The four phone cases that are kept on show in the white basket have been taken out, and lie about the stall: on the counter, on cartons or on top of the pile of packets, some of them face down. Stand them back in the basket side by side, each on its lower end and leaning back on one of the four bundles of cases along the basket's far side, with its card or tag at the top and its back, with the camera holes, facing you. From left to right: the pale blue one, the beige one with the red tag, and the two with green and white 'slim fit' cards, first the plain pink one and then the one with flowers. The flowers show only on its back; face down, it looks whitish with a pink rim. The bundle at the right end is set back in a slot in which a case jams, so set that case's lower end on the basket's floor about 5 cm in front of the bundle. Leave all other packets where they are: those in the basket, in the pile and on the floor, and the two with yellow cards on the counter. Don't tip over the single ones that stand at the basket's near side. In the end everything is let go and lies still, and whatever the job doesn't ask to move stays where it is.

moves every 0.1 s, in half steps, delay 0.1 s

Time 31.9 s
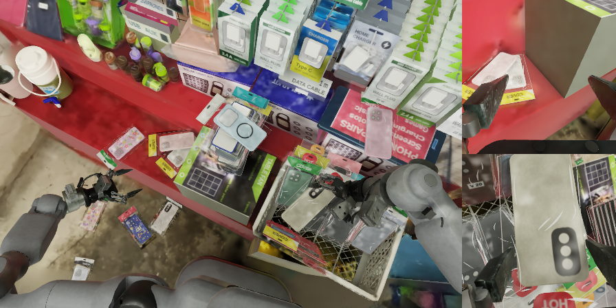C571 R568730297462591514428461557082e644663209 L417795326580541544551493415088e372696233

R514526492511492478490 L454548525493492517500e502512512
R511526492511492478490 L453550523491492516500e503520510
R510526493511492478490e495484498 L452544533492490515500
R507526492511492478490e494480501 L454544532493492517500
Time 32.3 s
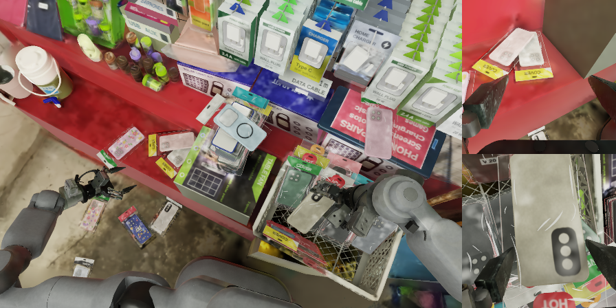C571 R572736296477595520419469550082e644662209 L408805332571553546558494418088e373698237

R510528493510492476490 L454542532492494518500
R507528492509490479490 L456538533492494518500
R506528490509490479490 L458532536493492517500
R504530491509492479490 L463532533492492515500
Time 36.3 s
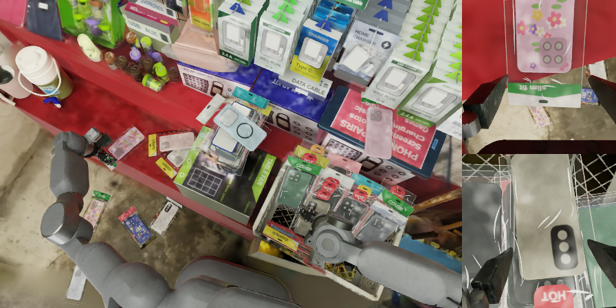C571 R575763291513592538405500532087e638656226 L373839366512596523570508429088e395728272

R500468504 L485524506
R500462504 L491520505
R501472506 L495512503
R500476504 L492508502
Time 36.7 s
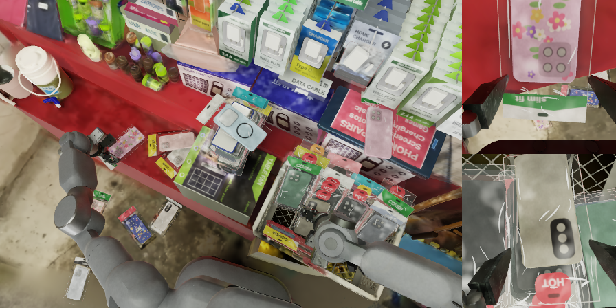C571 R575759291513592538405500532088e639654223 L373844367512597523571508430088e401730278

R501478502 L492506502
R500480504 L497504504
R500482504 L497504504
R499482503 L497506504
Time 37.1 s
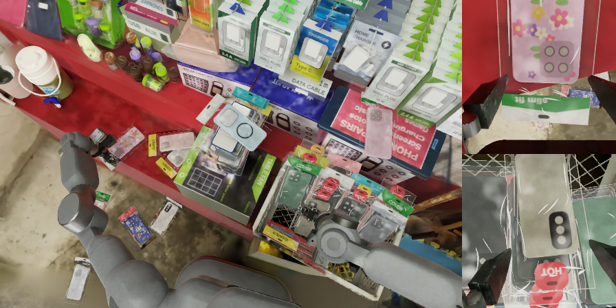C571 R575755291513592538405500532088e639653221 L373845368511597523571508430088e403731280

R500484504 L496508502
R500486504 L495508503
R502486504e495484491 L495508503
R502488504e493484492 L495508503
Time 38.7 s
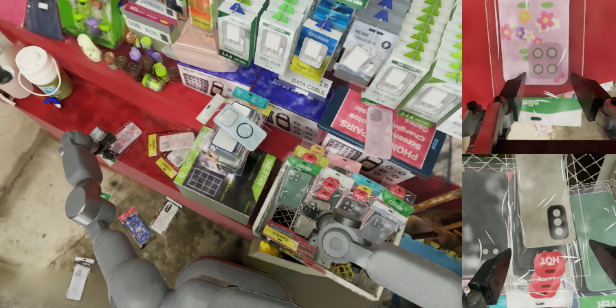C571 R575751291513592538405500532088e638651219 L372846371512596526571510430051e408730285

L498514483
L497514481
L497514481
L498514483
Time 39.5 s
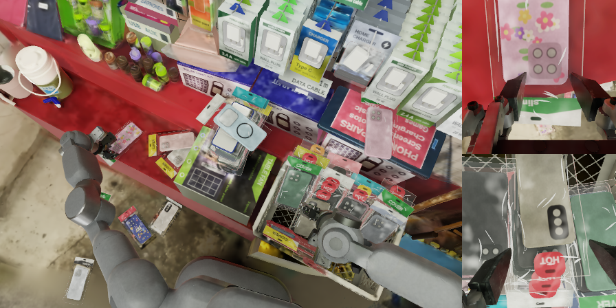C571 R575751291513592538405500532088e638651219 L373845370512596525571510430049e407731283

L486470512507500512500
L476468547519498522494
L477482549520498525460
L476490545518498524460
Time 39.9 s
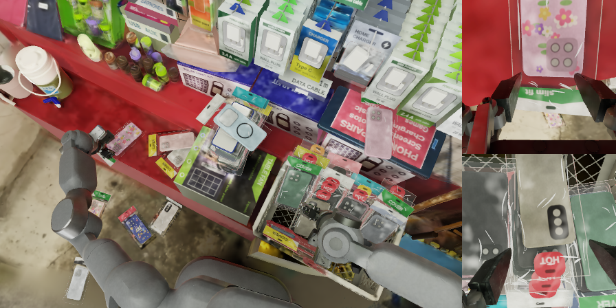C571 R575751291513592538405500532088e638651219 L368841374500595531571522433053e399731275

L482494530512498518460
L484496525510498515471
L486500524509498513483
L486500521508498511500
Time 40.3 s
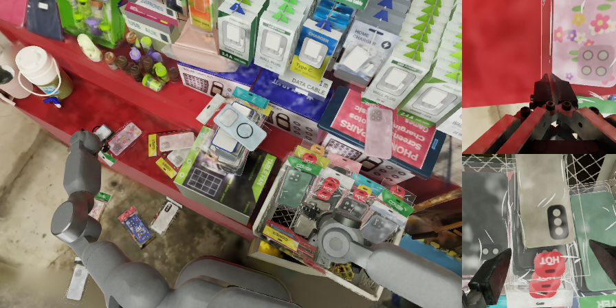C571 R575751291513592538405500532088e638651219 L363839380487591540568538437002e399732273

L488500516507498510500
L488500511505498509500
L490502507504498507500
L492502511505498504500
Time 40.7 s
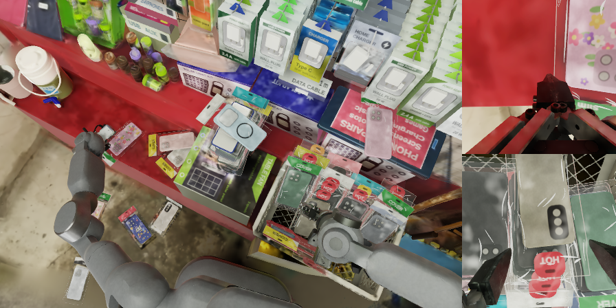C571 R575751291513592538405500532088e638651219 L362840384480588544565545439000e400734273

L487500509506498506500
L489500508504498507500
L491502509503498505500
L495500507
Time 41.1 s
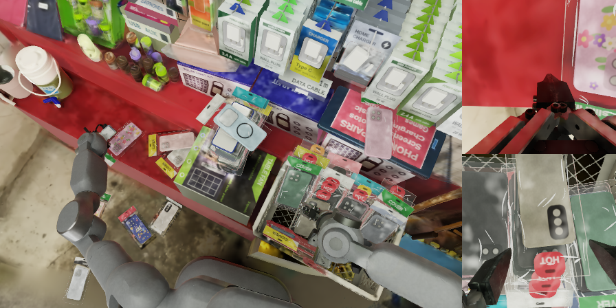C571 R575751291513592538405500532088e638651219 L360840385476586546564550441000e401735274

L495498503
L494498501
L494498501
L496498500
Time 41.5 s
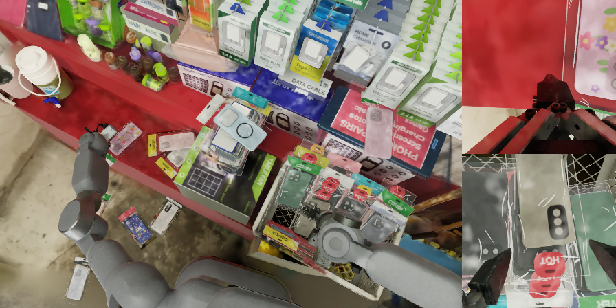C571 R575751291513592538405500532088e638651219 L360840386476585546564550442000e402735274

L496498502
L496498502
hold
hold
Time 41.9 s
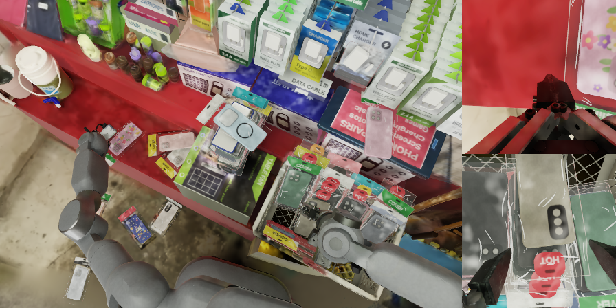C571 R575751291513592538405500532088e638651219 L359840386475585546564550442000e403735275

hold
L498516501
L496530502
L498534496
L494526494
L494516494
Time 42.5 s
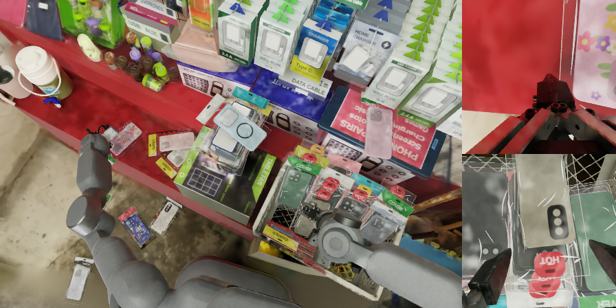C571 R575751291513592538405500532088e638651219 L359845386476585547564550442000e406737278

L501512493500498500500
L506506490498496496500
L514506483498494492500
L519500481501490488500
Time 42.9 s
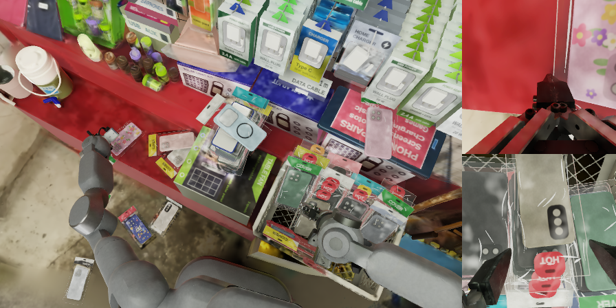C571 R575751291513592538405500532088e638651219 L360847385476586545566549443000e407737277

L519498476501488488500
L525498475500484484500
L531498474503480480500
L530498472505478479500
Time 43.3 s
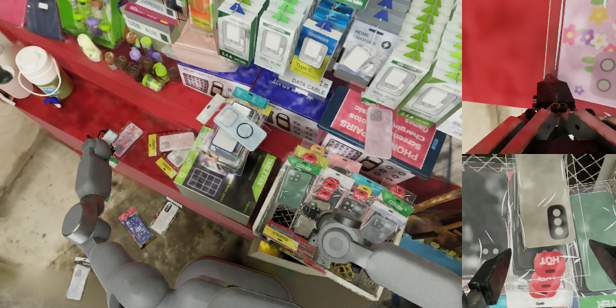C571 R575751291513591538405500532088e638651219 L364847380480588543576542451000e403738271

L530498472506478481500
L534496475507478483500
L536496474508478482500
L533498477508482482500
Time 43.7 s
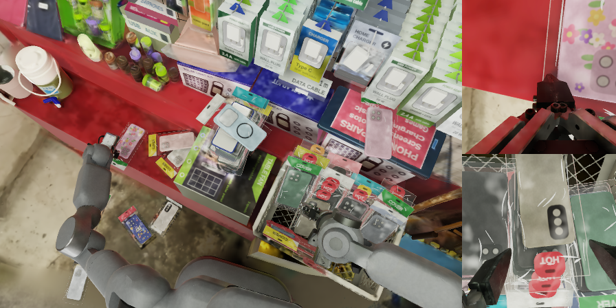C571 R575751291513591538405500532088e638651219 L371847373485588544590531469000e399741261

L530500479508486482500
L526500486509490486500
L520500487508492489500
L510484493509496491500
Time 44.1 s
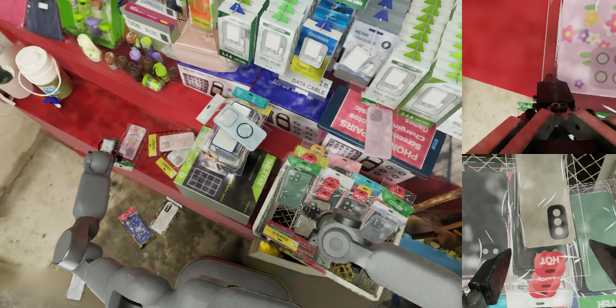C571 R575751291513591538405500532088e638651219 L375847370489587548594524477000e397743254

L496470497510500493500
L501460493519502490500
L513458486527502483500
L521474472529502482540
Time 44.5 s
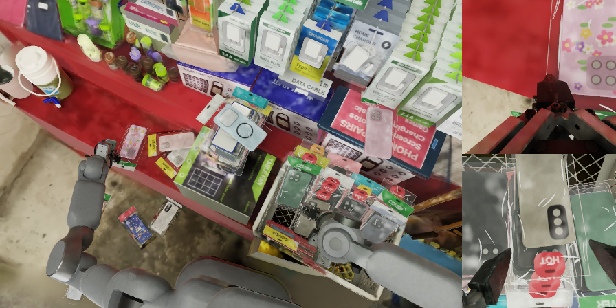C571 R575751291513591538405500532088e638651219 L377841369496581558596519480000e394743246

L523480472529502482540e489498429
L528488471529502482540e497504436
L524492473525502484540
L518496479517500489540
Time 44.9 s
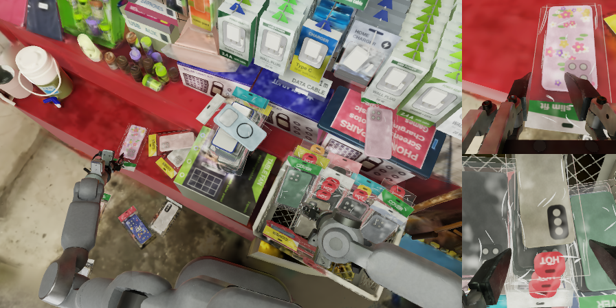C571 R575751291513591538405500532088e638651219 L382837365506567574598511482044e392743232

L512494484515500490539
L513488491518502488525
L508496485515502490512
L503500485511500492500
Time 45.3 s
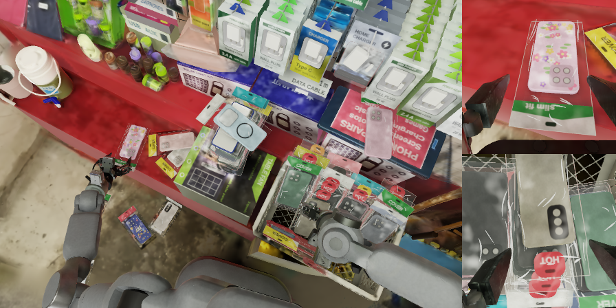C571 R575751291513591538405500532088e638651219 L385836363512556582598506481086e394745226

L503498489511500492500
L505498488511500492500
L501500490506498494500
L501500493504498495500
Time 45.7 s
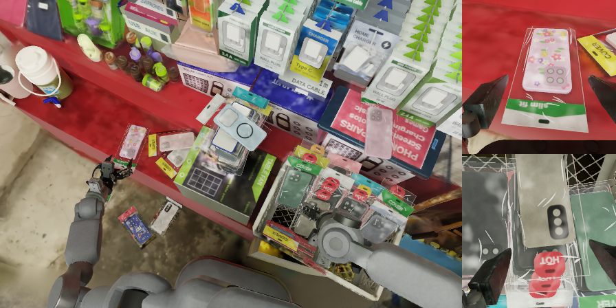C571 R575751291513591538405500532088e638651219 L387835361515548586598502481088e397747224

L503494496509500495500
L502498495505500497500
L497502495
L497498499
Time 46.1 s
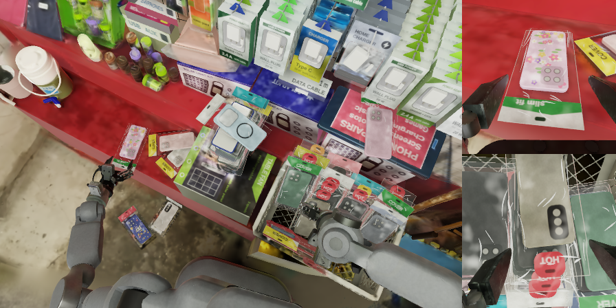C571 R575751291513591538405500532088e638651219 L387835360516545588598501482088e398749224

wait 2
L499518512500510500500
L502534524500520500500
L491528521500514500500
L488524516
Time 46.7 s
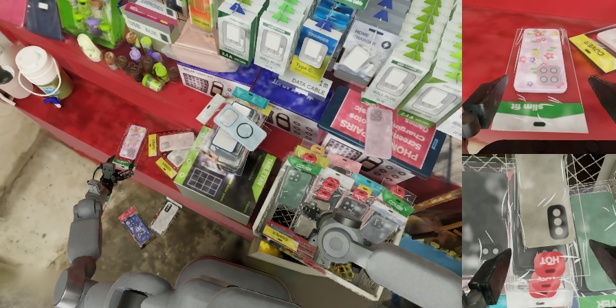C571 R575751291513591538405500532088e638651219 L388838362524544586596500473088e399750230

L498530513
L504522512
L505518509
L502518508
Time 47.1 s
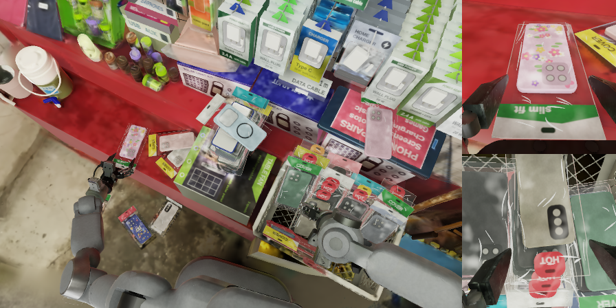C571 R575751291513591538405500532088e638651219 L387843365524544586596500473088e402752237

L504512507
L504510503
L502510504
L505512504
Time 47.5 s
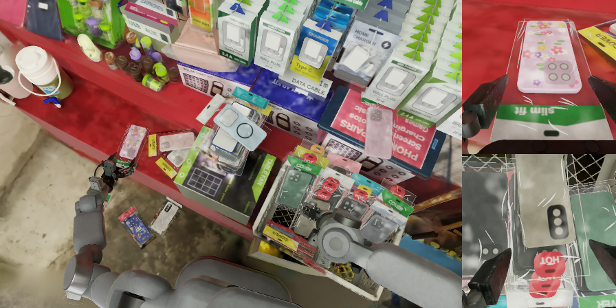C571 R575751291513591538405500532088e638651219 L387844366524544586596500473088e403753239

L506512506
L506512506
L506512506
L504510503
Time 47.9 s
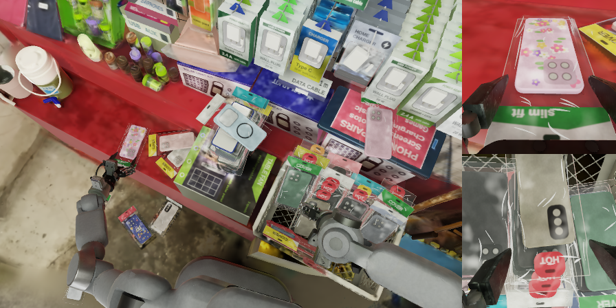C571 R575751291513591538405500532088e638651219 L388846368524544586596500473088e404753242

L504508503
L503504501498500501460
L504502500500500500460
L504500500500500500460
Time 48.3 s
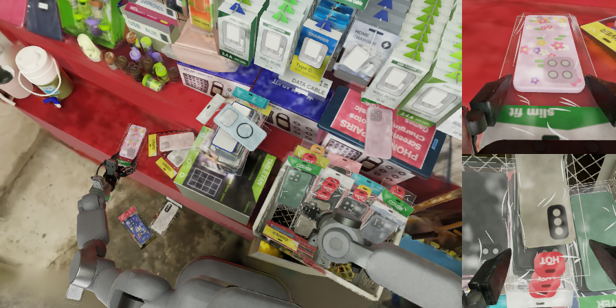C571 R575751291513591538405500532088e638651219 L388847368524545586596500473081e405754243

L502502499500500500460
L502500499500500500460
hold
R480482502495490498500 L500482500
R463462504490482494500 L500466500
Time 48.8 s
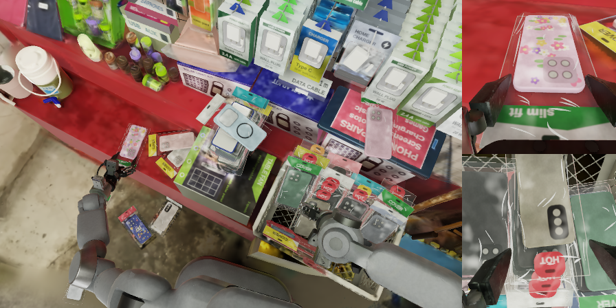C571 R574751291512592537405500531088e638650220 L389847368524545586596500473082e404753242

R455446513492476493500 L498446501502506499490
R453444514493474492500 L501436502504512498490
R470460512497484495500 L501430497505518497490
R482476510501492497500 L505428488507522496490
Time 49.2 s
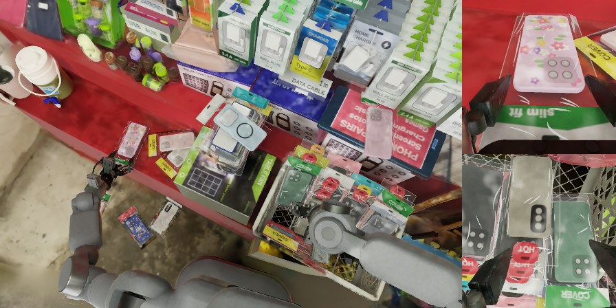C571 R566742292511594533402506517088e632643225 L389838367530544585595499467082e399750237

R488488502499494498500e483474498 L504428482507522496490
R487488500499492498500e483472498 L504430478505520497490
R492488502499494498500 L506430477506520499490
R492490502499494498500 L510430476507520501490
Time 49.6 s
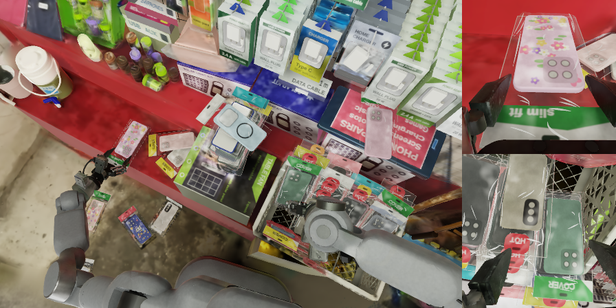C571 R563739293510594533401507511088e629638225 L391822362545539580587498451082e392743234

R489490501499494498500 L512430475505518502490
R488488499499494498500 L515430474504518500490
R489486501499492498500 L517432473506518499490e480472472
R489486501499492498500e486480499 L517434473507516501490e482472471
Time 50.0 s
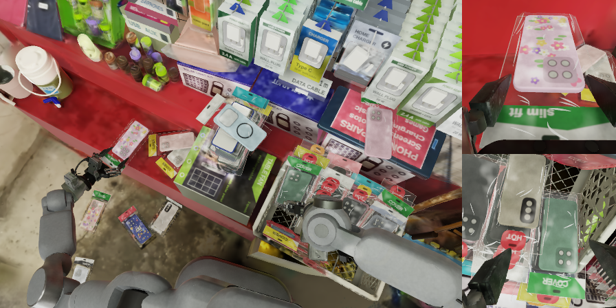C571 R561737293510594533401508508088e628637226 L393811358554537575581499442082e387737230

R488488502499494498500e485478497 L517434473506516503490
R490490503499494498500 L521430471506518503490
R489490501499494498500 L523430472505518502490
R488488499499494498500 L525434471505516502490
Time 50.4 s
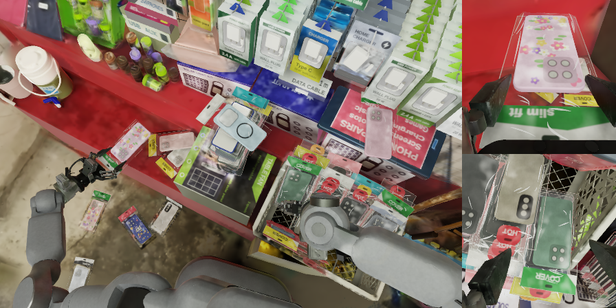C571 R559735293510594533400509503088e626634226 L396798351562535570574503433082e384730224

R489488501499492498500 L525436471506516503490
R489488501499492498500 L527436470506518503490
R489488501502494499500 L529436470506518503490
R488488502502494499500 L530434472509518504490
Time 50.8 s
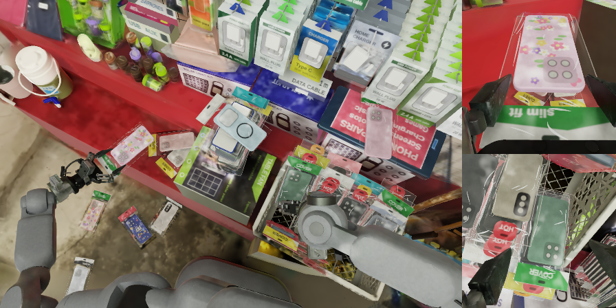C571 R557732293509594533401510499088e625632226 L401786345569534564566507425082e381724219

R489490501499494498500 L532436471509518504490
R488490499499494498500 L534436470507518505490
R489490501502494499500 L537438471507518505490
R491490500502494499500 L539440472507518505490
